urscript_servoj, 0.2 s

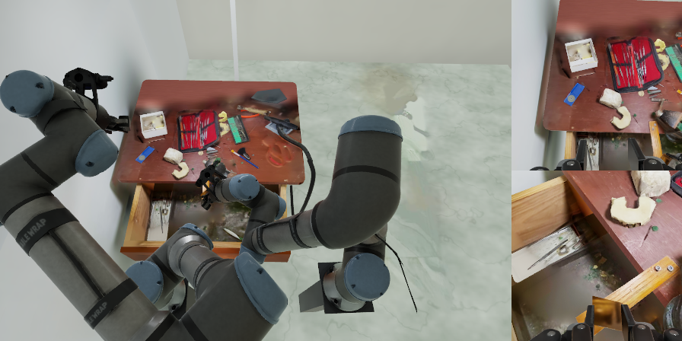R joints -17 -109 -133 6 81 12, 331 168 52, 31 48 -82, 84 -54 0, 27. L joints -45 -54 -111 -86 71 41, 372 366 400, 45 -2 -89, 1 -100 2, 41. Camera -112 18 1021, 49 -3 -87, -4 -100 2
servoj([-0.3025, -1.8973, -2.3285, 0.1024, 1.4189, 0.2181]) # right
rq_move(175) # right
servoj([-0.7852, -0.9401, -1.9385, -1.5068, 1.2374, 0.7184]) # left
rq_move(137) # left

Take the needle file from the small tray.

servoj([-0.3034, -1.8984, -2.3288, 0.1035, 1.4195, 0.2173]) # right
rq_move(255) # right
servoj([-0.7927, -1.0206, -2.0063, -1.3881, 1.2699, 0.7013]) # left
